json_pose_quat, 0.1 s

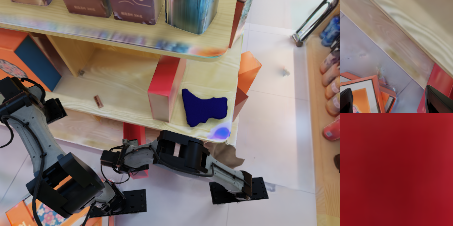R 167 177 172, 25 3 -97, 6 -100 -2, 80. L 291 424 452, 41 19 -89, 42 -91 0, 70. Camera -89 25 1103, 47 -3 -88, -10 -100 -2
{"right": {"position": [0.167, 0.177, 0.172], "rotation": [0.013, -0.991, -0.029, -0.127], "gripper": 0.080}, "left": {"position": [0.291, 0.424, 0.452], "rotation": [0.051, -0.949, -0.210, -0.228], "gripper": 0.070}}

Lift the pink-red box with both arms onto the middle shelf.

{"right": {"position": [0.182, 0.155, 0.175], "rotation": [0.017, -0.973, -0.124, -0.193], "gripper": 0.076}}
